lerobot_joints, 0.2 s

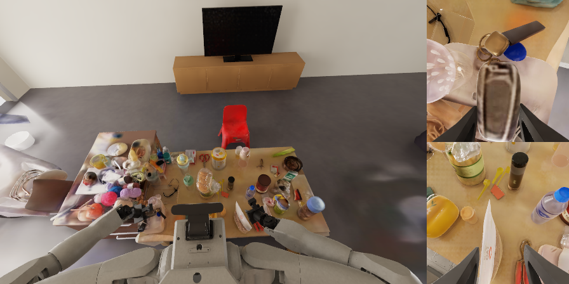R joints -46 -111 88 152 -77 -12 -20, 299 -273 304, 63 33 -71, 46 -89 0, 46. L joints 52 103 -86 -129 28 21 35, 320 391 219, 21 -32 -92, -95 -30 -12, 43. Camera -50 -58 1395, 64 -1 -77, -3 -100 -2
{"right_j1.pos": -46.4, "right_j2.pos": -110.7, "right_j3.pos": 87.8, "right_j4.pos": 151.8, "right_j5.pos": -76.6, "right_j6.pos": -11.8, "right_j7.pos": -20.0, "right_grip.pos": 51, "left_j1.pos": 52.3, "left_j2.pos": 103.5, "left_j3.pos": -86.2, "left_j4.pos": -128.6, "left_j5.pos": 28.1, "left_j6.pos": 21.1, "left_j7.pos": 34.6, "left_grip.pos": 47}

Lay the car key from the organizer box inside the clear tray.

{"right_j1.pos": -46.3, "right_j2.pos": -110.4, "right_j3.pos": 87.9, "right_j4.pos": 151.8, "right_j5.pos": -76.5, "right_j6.pos": -11.9, "right_j7.pos": -20.2, "right_grip.pos": 51, "left_j1.pos": 52.5, "left_j2.pos": 103.3, "left_j3.pos": -86.1, "left_j4.pos": -128.6, "left_j5.pos": 28.0, "left_j6.pos": 20.6, "left_j7.pos": 34.9, "left_grip.pos": 37}
